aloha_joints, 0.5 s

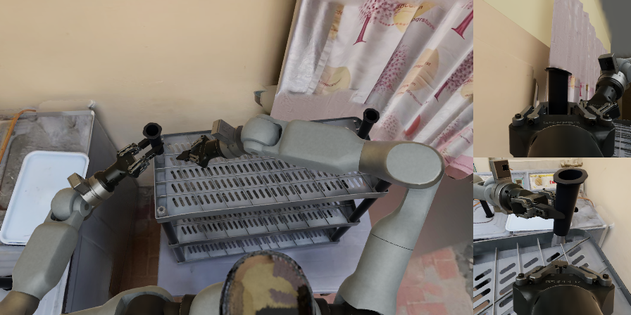R joints -127 -74 93 97 105 -19 -17, 443 214 531, 9 77 -63, 99 -11 1, 0. L joints 114 -19 -64 -107 -87 -16 48, 460 266 600, 59 -77 26, -80 -59 8, 31. Camera -48 53 1510, 45 -1 -89, 2 -100 2
[1.994, -0.325, -1.109, -1.863, -1.514, -0.277, 0.831, 0.30, -2.214, -1.291, 1.626, 1.687, 1.839, -0.333, -0.288, 0.00]

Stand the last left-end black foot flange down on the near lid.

[1.994, -0.333, -1.172, -1.883, -1.521, -0.216, 0.820, 0.00, -2.234, -1.285, 1.637, 1.689, 1.824, -0.359, -0.287, 0.00]
